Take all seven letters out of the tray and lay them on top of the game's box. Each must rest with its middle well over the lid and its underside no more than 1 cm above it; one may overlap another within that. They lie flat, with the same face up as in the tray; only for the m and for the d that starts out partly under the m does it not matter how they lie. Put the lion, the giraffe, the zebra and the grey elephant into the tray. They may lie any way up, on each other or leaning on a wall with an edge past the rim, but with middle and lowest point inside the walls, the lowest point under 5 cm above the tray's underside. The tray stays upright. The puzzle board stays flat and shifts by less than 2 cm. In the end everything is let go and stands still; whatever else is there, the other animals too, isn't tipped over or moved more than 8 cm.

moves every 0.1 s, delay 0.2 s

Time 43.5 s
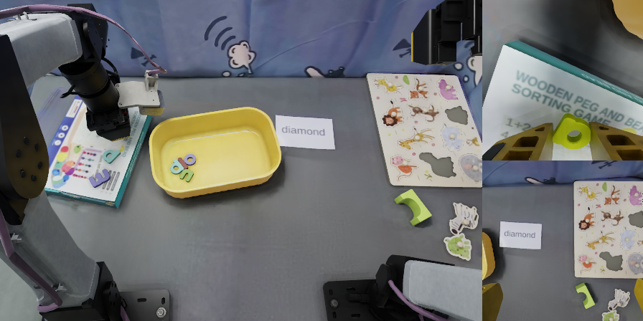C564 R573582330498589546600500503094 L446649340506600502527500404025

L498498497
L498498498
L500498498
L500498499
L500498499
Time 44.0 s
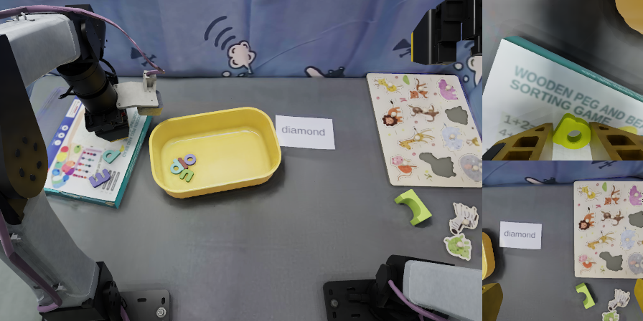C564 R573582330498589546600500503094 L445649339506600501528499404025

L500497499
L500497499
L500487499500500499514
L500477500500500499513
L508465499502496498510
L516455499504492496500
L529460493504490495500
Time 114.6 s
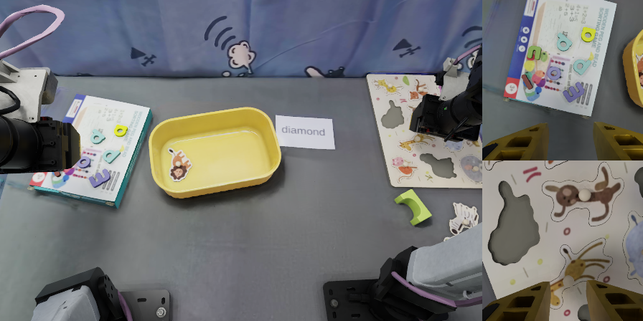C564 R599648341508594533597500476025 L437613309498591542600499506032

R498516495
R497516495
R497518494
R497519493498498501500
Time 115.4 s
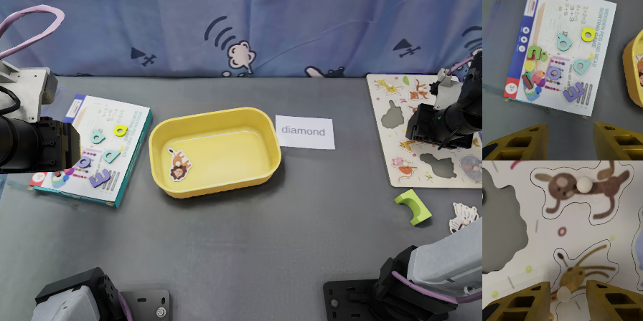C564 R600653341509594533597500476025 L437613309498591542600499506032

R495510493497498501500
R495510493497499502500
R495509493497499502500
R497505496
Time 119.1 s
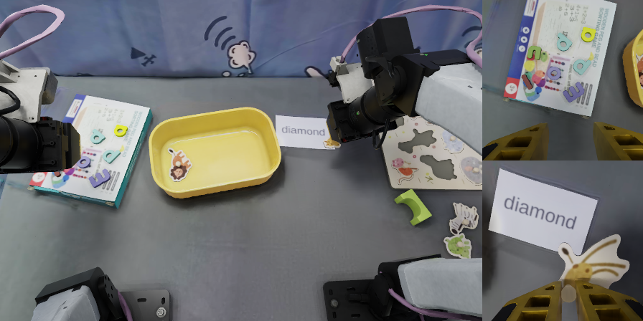C564 R550636333490595528596502527009 L437613309498591542600499506032

R471487502504495500492
R472487504504496500492
R469489504503496500492
R460488504503493499492
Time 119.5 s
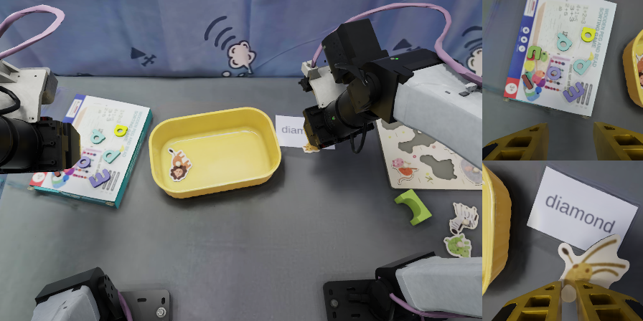C564 R539635330487595527593502537009 L437613309498591542600499506032

R469489505503495500492
R471489504503496500492
R468489503503495500492
R459488503503493500492
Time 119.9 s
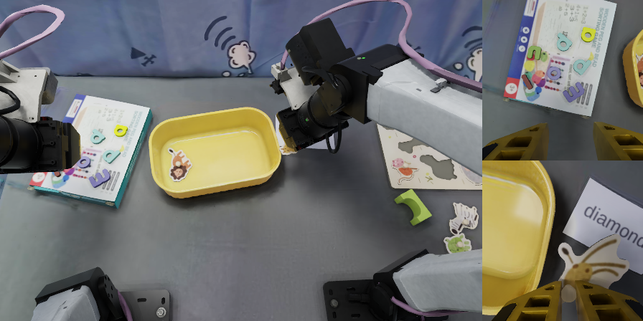C564 R528634329484595526589502546009 L437613309498591542600499506032

R467489503503495500492
R469490504503495500492
R467490503503495500492
R459489503504493500492
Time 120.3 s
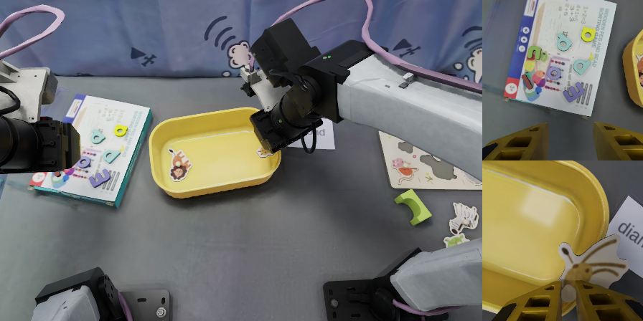C564 R516634327482595524584502554009 L437613309498591542600499506032

R468490502503495500492
R469491503503495500492
R466493503503494500492
R460494503503493500492
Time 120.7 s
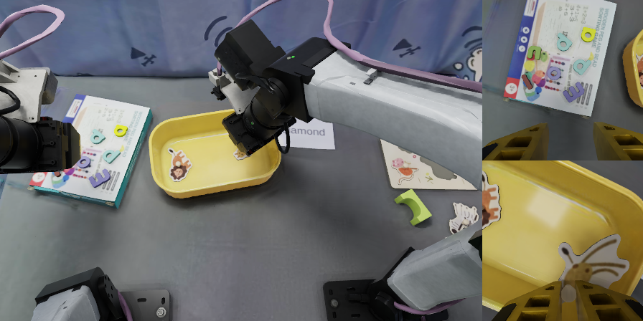C564 R505633326480595523578502562009 L437613309498591542600499506032

R466494501503494500492
R473496502503496500492
R478498503503497501492
R478499504503498501492
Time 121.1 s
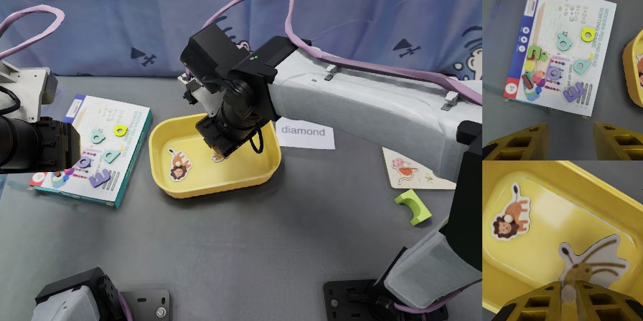C564 R495634325478595521573502569009 L437613309498591542600499506032

R479499505503498501492
R479496506504498502492
R481494507504499502492
R482494507504499502492
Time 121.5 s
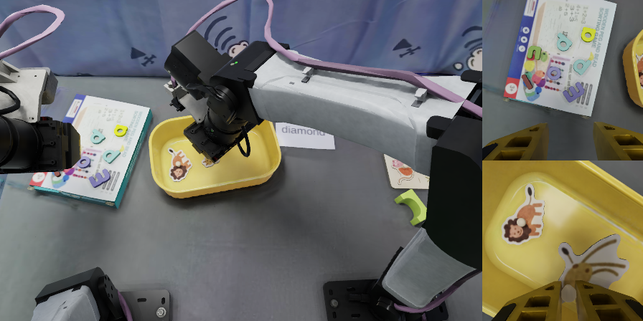C564 R491636324479596519570502571009 L437613309498591542600499506032

R483494507504499502492
R484495507504500502492
R484495507504500502492
R486494507504500502492
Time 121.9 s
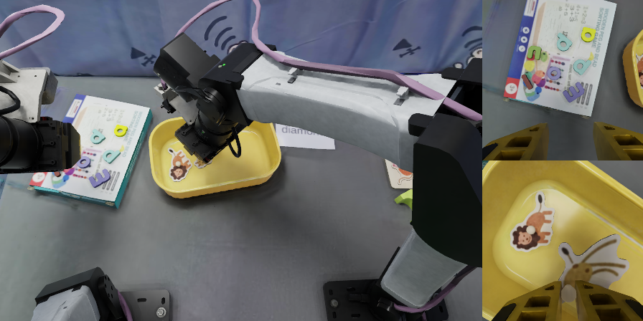C564 R487637324478596518569502573009 L437613309498591542600499506032

R489493508504501502492
R492492508504501502492
R492492508504501502492
R492492508504501502492
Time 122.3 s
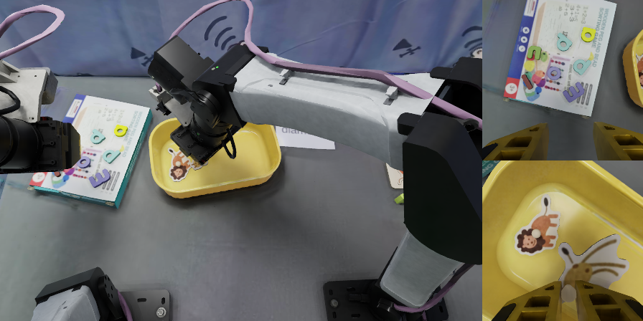C564 R486638324478596518568502573009 L437613309498591542600499506032

R492492508504501502492
R493493507503501502492
R496496504
R499499502
hold
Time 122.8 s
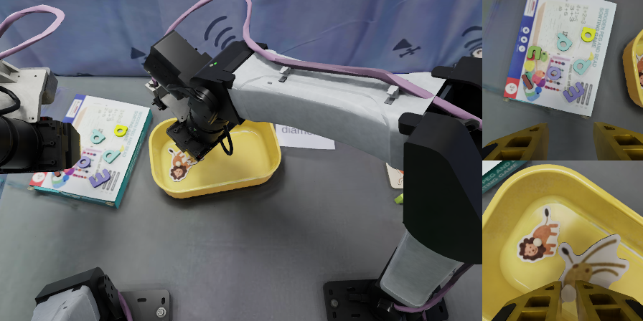C564 R484635326476595521568501573009 L437613309498591542600499506032

hold
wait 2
R500508500
R500517500
R500527500
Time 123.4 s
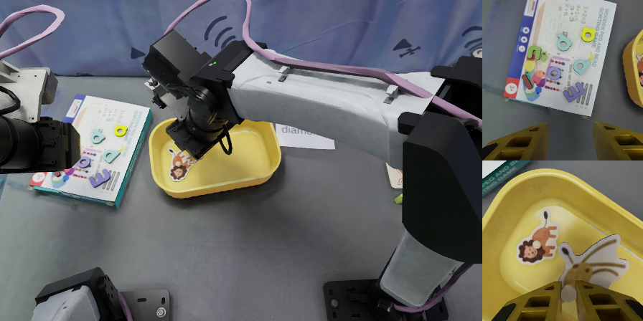C564 R484636326476595522569501573009 L437613309498591542600499506032

R502534498
R503531498
R501525499
R500519499
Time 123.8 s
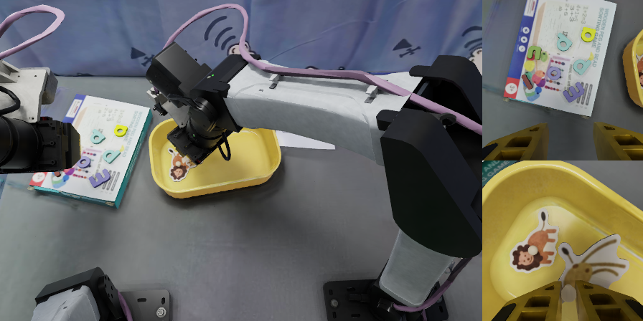C564 R484644326477595521569500573009 L437613309498591542600499506032

R501516499
R502516498
R503514498
R503514498
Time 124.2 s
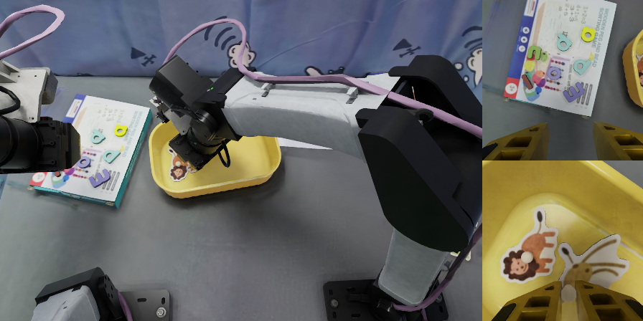C564 R483648326476594522569501573009 L437613309498591542600499506032

R504514497
R504515496
R505514496
R505511496
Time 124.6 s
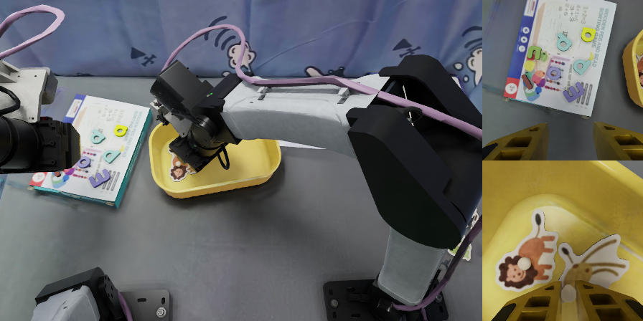C564 R483650327475594523569501573009 L437613309498591542600499506032

R505508496
R505507496
R505507496
R505506496
